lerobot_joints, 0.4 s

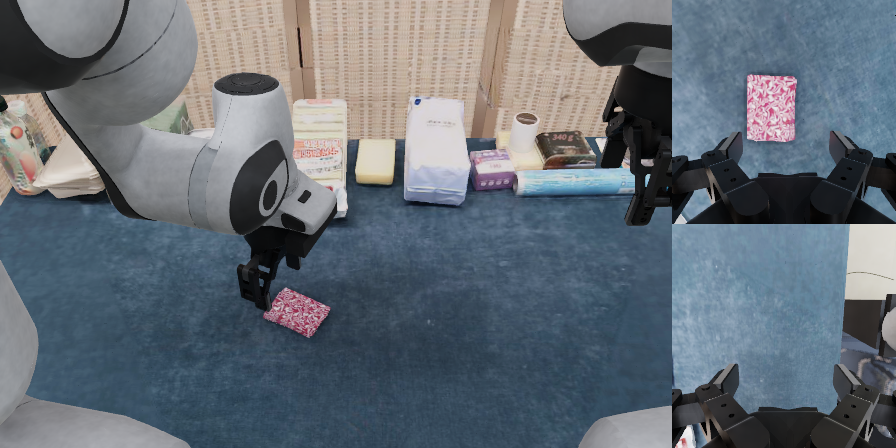R joints 0 -41 0 -153 -1 112 45, 331 -257 323, 0 -1 -100, -100 0 0, 85. L joints -10 3 -5 -153 0 156 54, 404 140 87, 0 0 -100, -91 41 0, 78. Camera -166 14 748, 72 5 -69, 3 -100 -4
{"right_j1.pos": -0.4, "right_j2.pos": -41.0, "right_j3.pos": -0.4, "right_j4.pos": -152.7, "right_j5.pos": -0.8, "right_j6.pos": 112.0, "right_j7.pos": 44.9, "right_grip.pos": 100, "left_j1.pos": -10.0, "left_j2.pos": 3.3, "left_j3.pos": -5.1, "left_j4.pos": -153.1, "left_j5.pos": 0.0, "left_j6.pos": 156.5, "left_j7.pos": 54.2, "left_grip.pos": 92}

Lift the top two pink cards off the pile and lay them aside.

{"right_j1.pos": -0.4, "right_j2.pos": -41.0, "right_j3.pos": -0.4, "right_j4.pos": -152.7, "right_j5.pos": -0.8, "right_j6.pos": 112.0, "right_j7.pos": 44.9, "right_grip.pos": 100, "left_j1.pos": -10.7, "left_j2.pos": 8.6, "left_j3.pos": -5.3, "left_j4.pos": -151.1, "left_j5.pos": 2.2, "left_j6.pos": 159.6, "left_j7.pos": 53.5, "left_grip.pos": 92}
